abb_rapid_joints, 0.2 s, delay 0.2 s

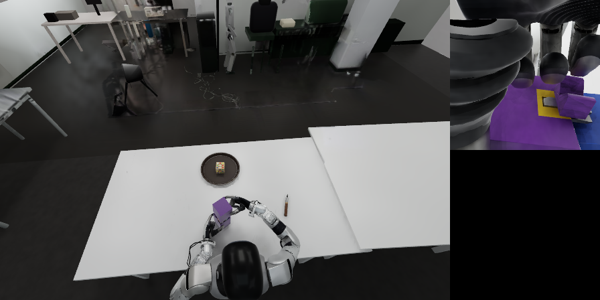R joints -29 -41 32 -10 43 14 23, 274 24 205, -50 87 0, -87 -50 -4, 68, tips -13 -63 135, -13 -146 129, 4 -79 86, 19 -84 84, 33 -87 74. L joints 18 32 -36 -26 -6 16 35, 260 74 61, 50 -82 -26, 85 52 0, 69, tips -18 58 138, -20 142 132, -1 79 85, 14 83 83, 28 83 77. Camera -73 42 1062, 64 -2 -77, -6 -100 -2
T_ROB_R: MoveAbsJ [-29.2,-40.9,32.1,-10.5,42.8,13.8,22.5], vmax, fine, tool0;
T_ROB_R: g_MoveTo 68.1;
T_ROB_R: Set_thumb [-12.9,-62.6,134.5];
T_ROB_R: Set_index [-13.4,-145.9,129.2];
T_ROB_R: Set_middle [3.8,-79.4,85.9];
T_ROB_R: Set_ring [18.6,-83.6,83.7];
T_ROB_R: Set_little [33.3,-87.4,73.7];
T_ROB_L: MoveAbsJ [17.6,32.3,-36.2,-25.6,-6.1,16.0,34.8], vmax, fine, tool0;
T_ROB_L: g_MoveTo 69.2;
T_ROB_L: Set_thumb [-18.1,58.2,137.8];
T_ROB_L: Set_index [-20.1,142.4,131.7];
T_ROB_L: Set_middle [-1.0,79.2,85.1];
T_ROB_L: Set_ring [13.9,82.6,83.2];
T_ROB_L: Set_little [28.3,82.8,76.7];

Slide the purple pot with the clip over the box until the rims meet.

T_ROB_R: MoveAbsJ [-27.7,-39.8,33.1,-7.7,40.5,10.4,24.1], vmax, fine, tool0;
T_ROB_R: g_MoveTo 25.0;
T_ROB_R: Set_thumb [-13.0,-62.4,134.5];
T_ROB_R: Set_index [-13.3,-145.7,129.3];
T_ROB_R: Set_middle [3.8,-79.4,86.0];
T_ROB_R: Set_ring [18.6,-83.6,83.9];
T_ROB_L: g_MoveTo 26.6;
T_ROB_L: Set_thumb [-18.6,57.7,137.8];
T_ROB_L: Set_index [-20.0,142.1,131.8];
